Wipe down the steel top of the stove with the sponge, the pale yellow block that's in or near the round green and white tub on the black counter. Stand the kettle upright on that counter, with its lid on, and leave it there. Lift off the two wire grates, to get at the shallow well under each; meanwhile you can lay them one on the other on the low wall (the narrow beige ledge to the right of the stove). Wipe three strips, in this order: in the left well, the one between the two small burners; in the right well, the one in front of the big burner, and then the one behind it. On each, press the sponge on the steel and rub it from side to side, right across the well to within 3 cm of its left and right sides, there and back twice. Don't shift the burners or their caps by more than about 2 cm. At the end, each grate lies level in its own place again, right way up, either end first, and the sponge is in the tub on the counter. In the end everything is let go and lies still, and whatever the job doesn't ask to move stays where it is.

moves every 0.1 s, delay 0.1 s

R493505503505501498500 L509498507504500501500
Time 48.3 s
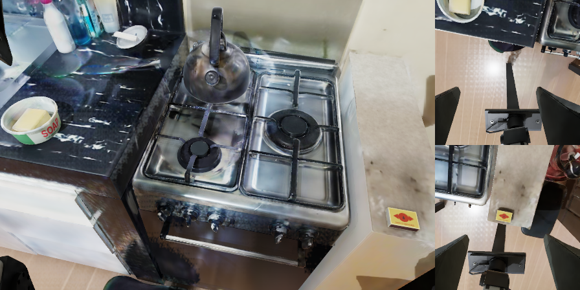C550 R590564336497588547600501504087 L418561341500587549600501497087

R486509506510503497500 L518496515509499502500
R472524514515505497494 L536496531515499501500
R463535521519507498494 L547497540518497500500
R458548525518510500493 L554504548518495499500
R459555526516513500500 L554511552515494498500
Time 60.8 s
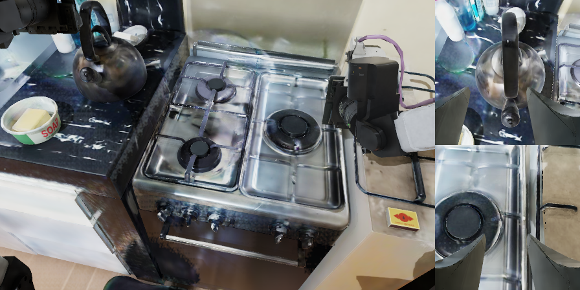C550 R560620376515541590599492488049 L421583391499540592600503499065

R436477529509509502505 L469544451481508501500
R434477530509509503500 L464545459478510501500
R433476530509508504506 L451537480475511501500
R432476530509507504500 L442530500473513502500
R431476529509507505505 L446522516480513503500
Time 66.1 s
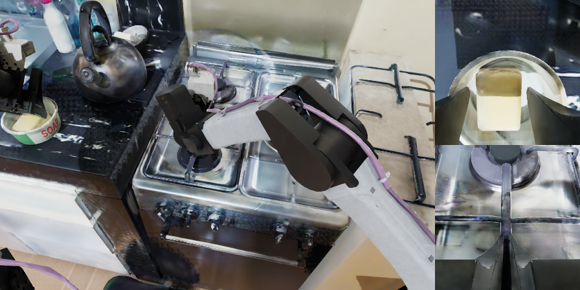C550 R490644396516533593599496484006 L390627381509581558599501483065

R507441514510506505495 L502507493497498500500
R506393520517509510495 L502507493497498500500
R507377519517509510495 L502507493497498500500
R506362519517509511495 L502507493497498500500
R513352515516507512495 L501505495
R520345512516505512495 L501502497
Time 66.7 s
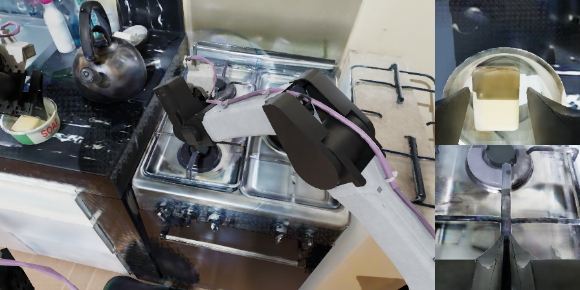C550 R492638395518536591598491484006 L390628380509582556599501484065

R541348509518504514495
R561360504518503514495
R579381500516504510495
R587398497514504506495
R586408494513503504495
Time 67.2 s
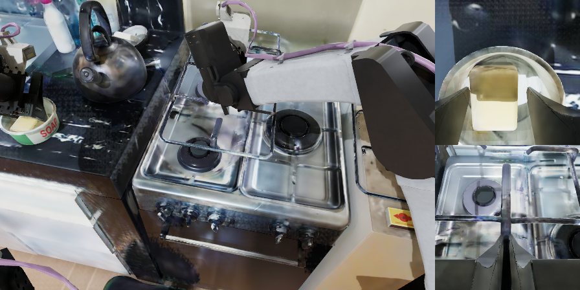C550 R509609393515533593599499484006 L390628379508583556599501485065

R582409492513502504495
R579411491515500504495
R579412492516498505495
R582421492517497503495
R582431492517497501495
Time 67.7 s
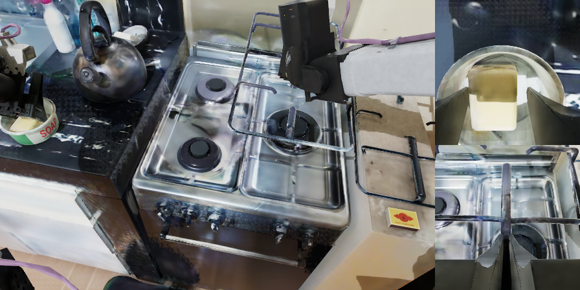C550 R544598388518534592598498482006 L390629379508583555599501485065

R581439491516496499495
R578444491515494498495
R576444492516492497495
R574440492517491496495
R573439493517490495495
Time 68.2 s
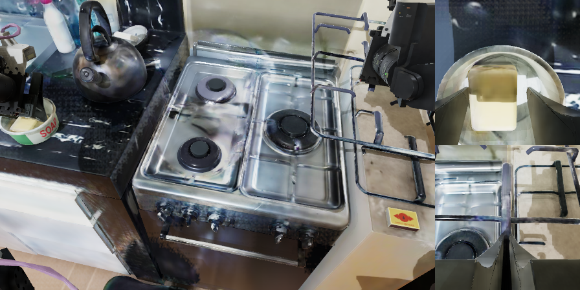C550 R586598383519535592598497480006 L390629379508583555599501485065

R571439493517489493495
R565448497516488493495
R558457499515488492495
R532476505514488493495
R512497508511488494495
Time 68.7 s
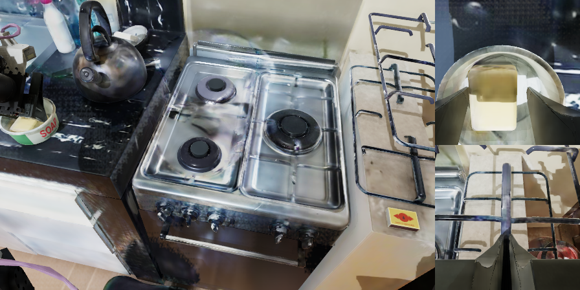C550 R615597378519531593598497481006 L390629379508583555599501485065

R497505508509490495495
R493504508508491496495
R497490510510494495495
R502477512512496494495
R503472513513496493495
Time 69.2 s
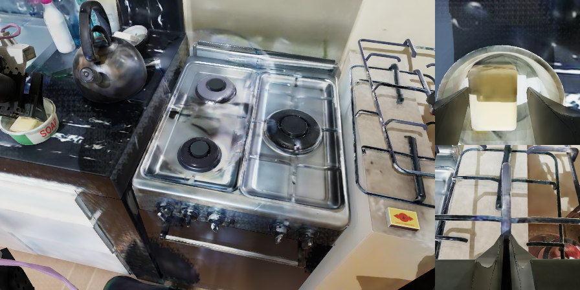C550 R616614378513534593599498487006 L390629379508583555599501485065

R503473512513497494495
R502471511512497494495
R502468510511497495495
R503462511511497495495
R503458513512497494495
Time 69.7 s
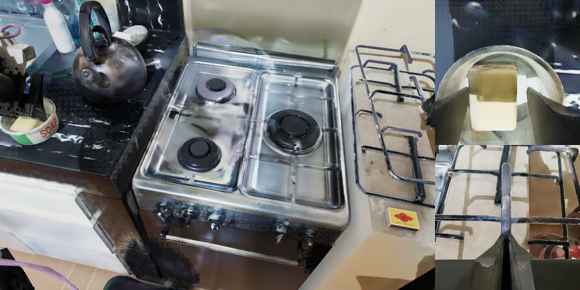C550 R616619377512534593599498488006 L390629379508583555599501485065

R503457513513497494495
R504457513513497494495
R504457513513497494495
R503457513513497494495
R499462509512495493495 L500499500500500500479
R494467506512494491495 L500499500500500500479
R493473505512494491495 L500500500500500500474
R493475507512494492495 L500500500500500500485
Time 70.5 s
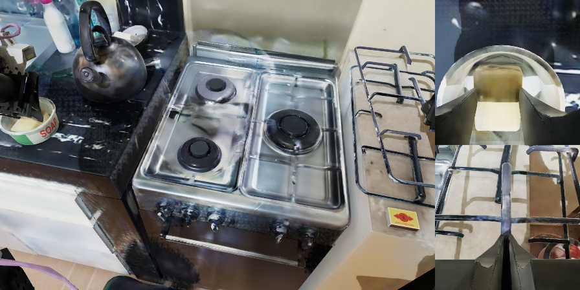C550 R615620376512533594599496488006 L390629379508583555599501485044

R495476512512494493495 L500500500500500500489
R496477514511495494495 L500500500500500500489
R496483511508495495495 L498482505503500500489
R496487508506496496495 L496465511505500501490
R497491506505497497495 L495447513507500502490
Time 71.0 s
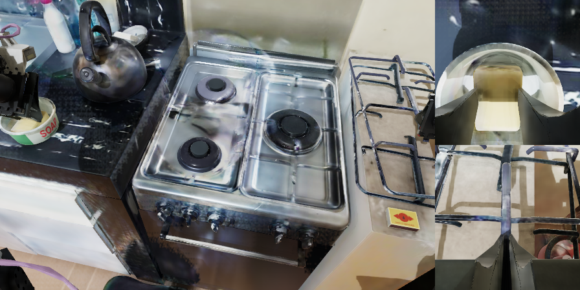C550 R614627374511534594599495490006 L391627377508584553599499485043

R496497504503497498495 L493433518509500503490
R496495504503497498534 L506429509508500503490
R496493504503497498534 L519433500507500503490
R493472504504497498524 L542462484505501502490
R490451503504497499500 L558488474503501501490
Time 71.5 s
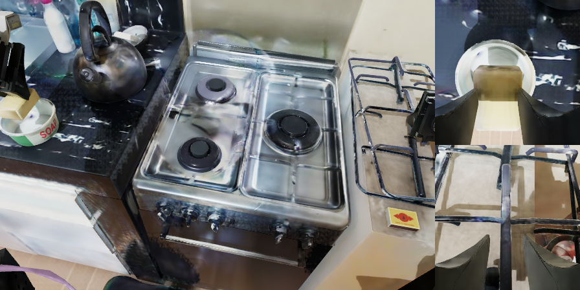C550 R614628374511534594599495490039 L397605376507581559599503484043

R486421507505499498500 L568508463
R485393515509502495500 L569516461
R463410519508504496517 L569513472499497499490
R441440516504506498517 L570510480501496499490
R426482509495508502522 L572512500500495499490
